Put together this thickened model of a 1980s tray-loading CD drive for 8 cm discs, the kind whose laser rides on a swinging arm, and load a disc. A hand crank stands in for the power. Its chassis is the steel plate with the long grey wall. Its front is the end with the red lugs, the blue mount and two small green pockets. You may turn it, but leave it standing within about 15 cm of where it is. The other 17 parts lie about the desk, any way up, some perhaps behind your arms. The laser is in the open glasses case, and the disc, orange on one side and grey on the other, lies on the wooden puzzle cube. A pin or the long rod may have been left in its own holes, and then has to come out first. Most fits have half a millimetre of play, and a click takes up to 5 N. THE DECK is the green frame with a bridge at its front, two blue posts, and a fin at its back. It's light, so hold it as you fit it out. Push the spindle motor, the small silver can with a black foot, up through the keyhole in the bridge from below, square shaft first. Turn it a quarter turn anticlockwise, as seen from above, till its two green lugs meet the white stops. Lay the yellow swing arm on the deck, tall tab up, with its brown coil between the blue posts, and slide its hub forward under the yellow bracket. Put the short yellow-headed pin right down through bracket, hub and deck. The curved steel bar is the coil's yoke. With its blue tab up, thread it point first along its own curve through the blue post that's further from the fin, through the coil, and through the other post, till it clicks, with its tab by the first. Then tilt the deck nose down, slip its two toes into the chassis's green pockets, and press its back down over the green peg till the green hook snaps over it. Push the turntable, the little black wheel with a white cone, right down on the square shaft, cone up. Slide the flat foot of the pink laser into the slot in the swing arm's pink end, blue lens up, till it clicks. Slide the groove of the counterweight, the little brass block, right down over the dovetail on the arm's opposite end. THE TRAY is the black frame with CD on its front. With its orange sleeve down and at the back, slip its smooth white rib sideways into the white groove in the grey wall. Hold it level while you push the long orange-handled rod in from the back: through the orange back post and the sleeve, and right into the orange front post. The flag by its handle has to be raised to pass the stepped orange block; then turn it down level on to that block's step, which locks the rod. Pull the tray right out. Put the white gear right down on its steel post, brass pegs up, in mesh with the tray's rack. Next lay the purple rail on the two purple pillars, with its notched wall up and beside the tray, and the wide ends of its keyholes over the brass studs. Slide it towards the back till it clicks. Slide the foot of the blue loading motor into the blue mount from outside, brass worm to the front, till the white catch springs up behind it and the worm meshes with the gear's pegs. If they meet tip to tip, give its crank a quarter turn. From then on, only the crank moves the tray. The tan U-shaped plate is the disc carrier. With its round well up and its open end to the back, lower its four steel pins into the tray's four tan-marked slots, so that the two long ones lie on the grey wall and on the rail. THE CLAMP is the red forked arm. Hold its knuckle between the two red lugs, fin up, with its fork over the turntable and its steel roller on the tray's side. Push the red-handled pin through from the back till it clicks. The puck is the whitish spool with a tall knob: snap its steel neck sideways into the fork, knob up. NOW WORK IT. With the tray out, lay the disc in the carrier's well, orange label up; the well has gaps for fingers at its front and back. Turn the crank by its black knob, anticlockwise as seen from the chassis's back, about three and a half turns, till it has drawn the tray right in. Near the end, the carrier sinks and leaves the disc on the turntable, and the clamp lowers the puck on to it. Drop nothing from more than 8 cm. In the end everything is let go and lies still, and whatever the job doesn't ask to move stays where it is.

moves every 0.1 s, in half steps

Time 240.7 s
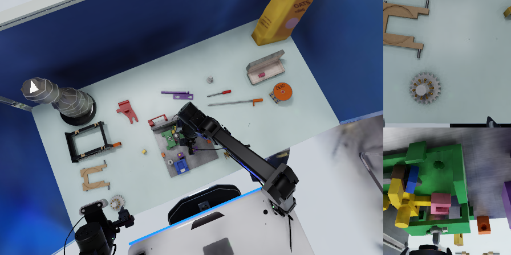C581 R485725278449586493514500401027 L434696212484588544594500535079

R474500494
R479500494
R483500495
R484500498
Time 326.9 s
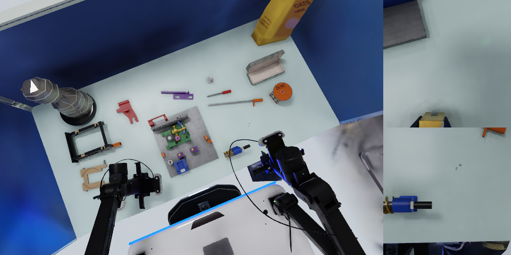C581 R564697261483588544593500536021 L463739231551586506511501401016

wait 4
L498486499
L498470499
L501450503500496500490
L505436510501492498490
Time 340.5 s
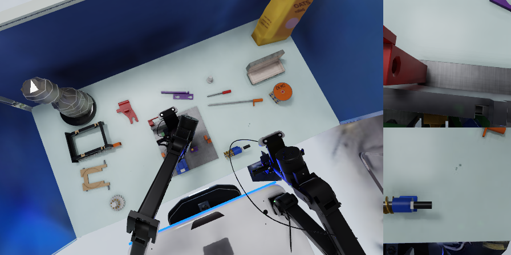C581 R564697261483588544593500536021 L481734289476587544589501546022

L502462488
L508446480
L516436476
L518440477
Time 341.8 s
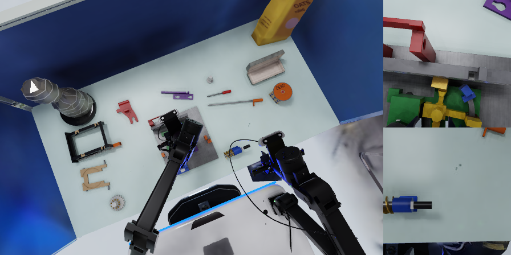C581 R564697261483588544593500536021 L484723284475586544588501547022

hold
hold
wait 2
L498508506496506499500
L494516510493512497500
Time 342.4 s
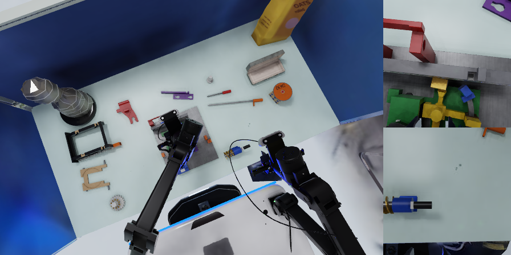C581 R564697261483588544593500536021 L484723285476586545589501546022

L493528517488522493500
L490540520485526494500
L498534512487520495500
L500530511491514496500
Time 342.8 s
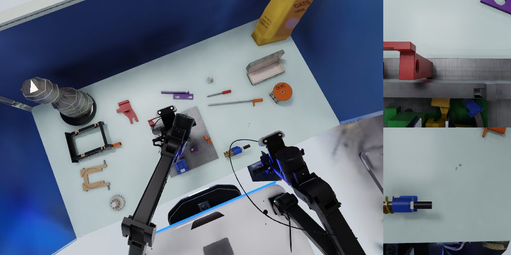C581 R564697261483588544593500536021 L481727288483589542593501536022

L505528508493512495500
L501528509493510497500
L499526508494508498500
L500524506496506499500
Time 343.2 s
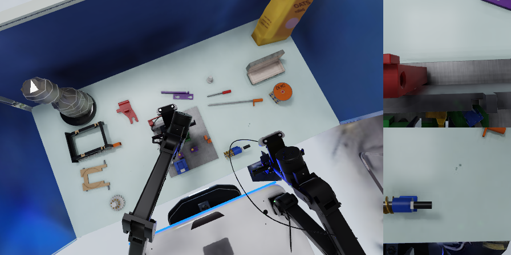C581 R564697261483588544593500536021 L481730289485590540595501533022

L502524505
L503522503
L501524503
L500524504
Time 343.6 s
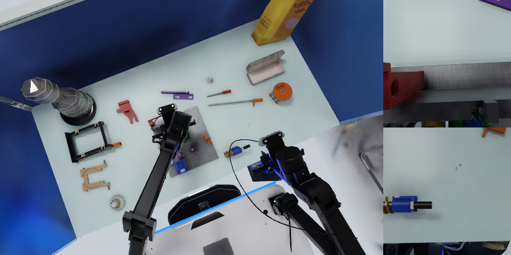C581 R564697261483588544593500536021 L481732290486590541595501532022

L501522503
L502516501
L502512501497502497479
L502512501497502497479
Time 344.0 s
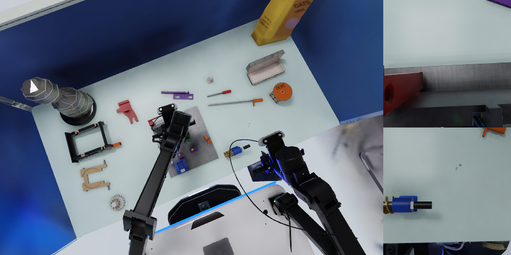C581 R564697261483588544593500536021 L481733290486590540595501532016

L502512501496502499486
L503512499496502499486
L503510499499502497486
L503510499
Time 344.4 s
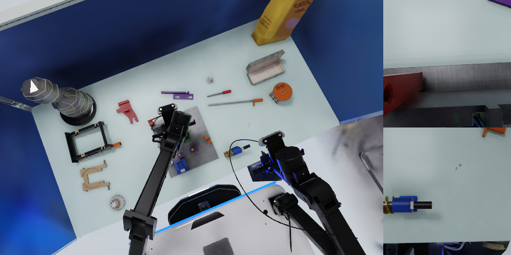C581 R564697261483588544593500536021 L481733290486590540595501531016

L504510500
L503510499
L504508500
L504510500
L503510499
L504510500
L504510500
L503502499
L502496501
L501484498
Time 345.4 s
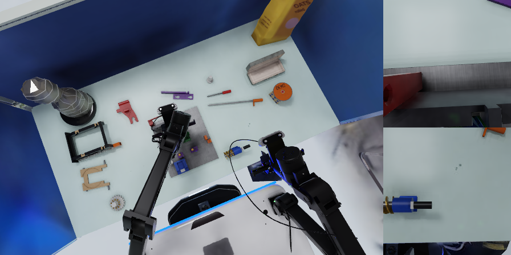C581 R564697261483588544593500536021 L481733291487591540595500531016

L499472497499500502490
L498460495
L499452491
L501448486
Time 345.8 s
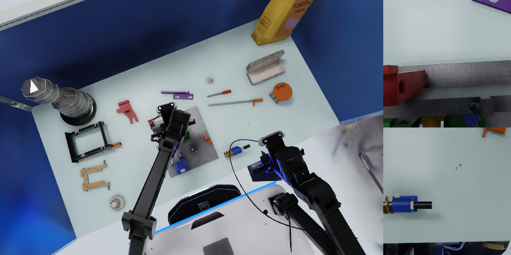C581 R564697261483588544593500536021 L481728290487591539595500531016

L502442484
L502456490
L498474495
L495488496
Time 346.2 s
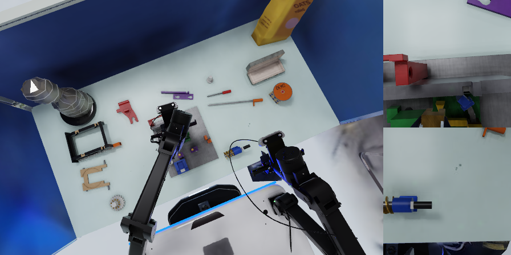C581 R564697261483588544593500536021 L482723289487591539595500530016

L495488496
L496488499
L498490499
L500494500
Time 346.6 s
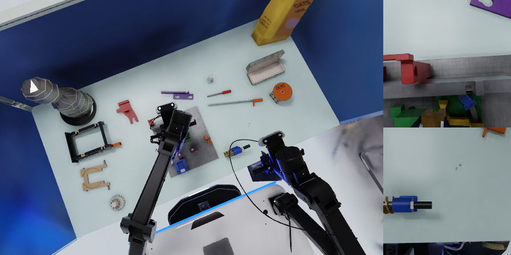C581 R564697261483588544593500536021 L481722288486591539595501531016

L500496500
L500496500
hold
hold
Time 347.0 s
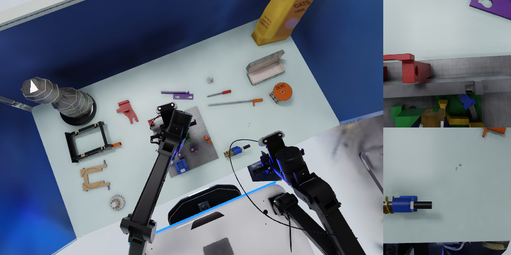C581 R564697261483588544593500536021 L481722288486591540595501531016

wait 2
L496494488502508501490
L494490478503516499490
L489480468503530497490
L489476461503540497490
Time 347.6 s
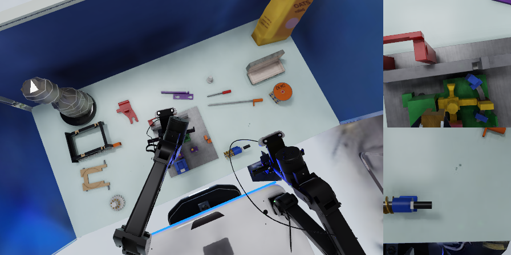C581 R564697261483588544593500536021 L479719282491591541598501520016

L485474456503544497490
L487474456505546498490
L490476455505548498490
L490478453503548497490
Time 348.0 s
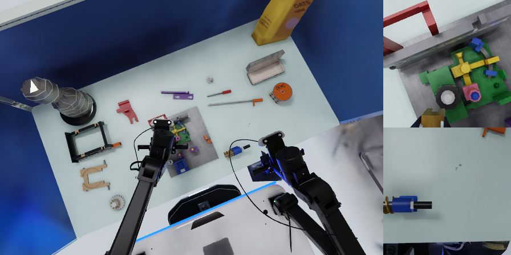C581 R564697261483588544593500536021 L476714272503590544600500494016

L490478453503548497490
L491478451503548497490
L489484451503548497490
L489490451503548497490
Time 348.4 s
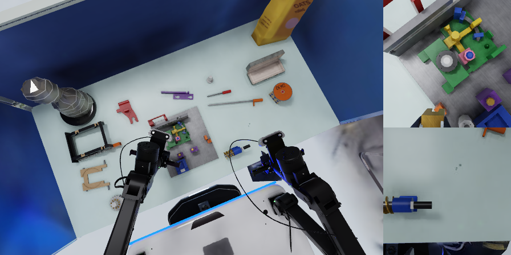C581 R564697261483588544593500536021 L472709263515589543595500468016

L490508449501548496490
L492520450501548496490
L492534450501550496490
L492538450504550495490
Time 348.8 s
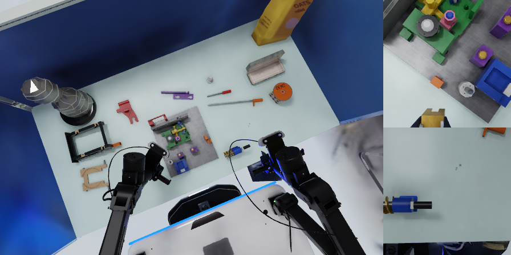C581 R564697261483588544593500536021 L469713252526589537583499444016

L492542450504548495490
L494540450506548496490
L494540450507550494490
L492540450505550493490
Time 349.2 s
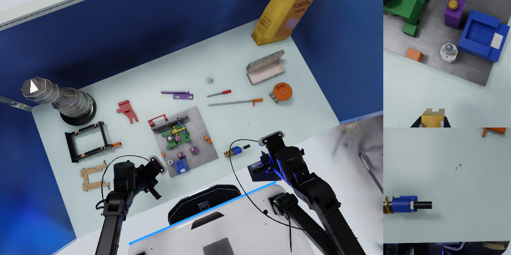C581 R564697261483588544593500536021 L465721242536588530564500423016

L494540450505548493490
L496540449503546493490
L503524465502532494490
L504526474502524494490
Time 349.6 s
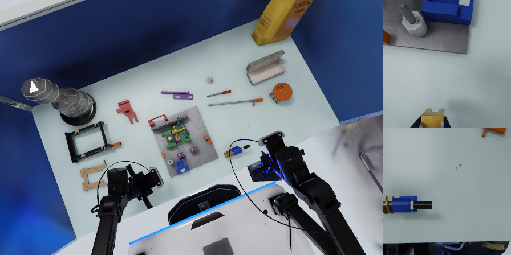C581 R564697261483588544593500536021 L462727235541588522546501411016

L504530478501522492490
L504530478501520492490
L507528488501514492490
L509526493499508491490
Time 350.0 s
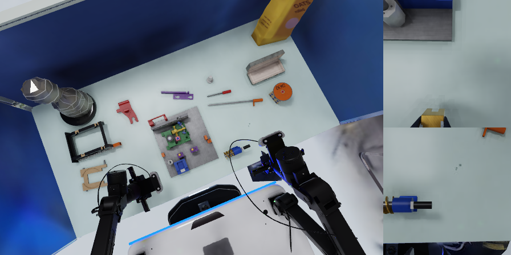C581 R564697261483588544593500536021 L462732232543588519538501408016

L510524495499506491490
L508520495498504493490
L510516497498504493490
L510516497498502493490
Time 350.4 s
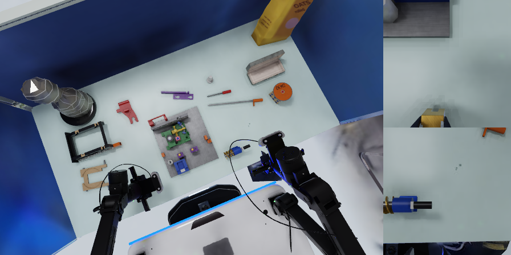C581 R564697261483588544593500536021 L462735231544588519537501407016

L510520497498502493490
L508520495498502493490
L508512497498502493490
L510506497498502493490
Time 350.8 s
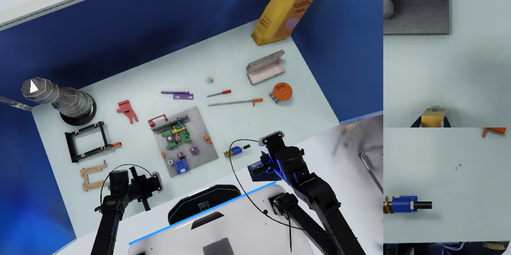C581 R564697261483588544593500536021 L462737231544588519537502407016

L510504497498502493490
L508504497498502493490
L508506497498502493490
L508506495498502493490
L506504496
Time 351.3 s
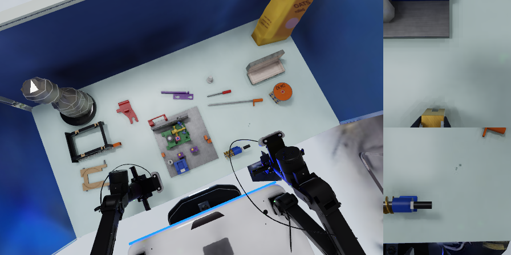C581 R564697261483588544593500536021 L462737232546587519536501407016

L504504495
L502504494
L501504496
L501504496
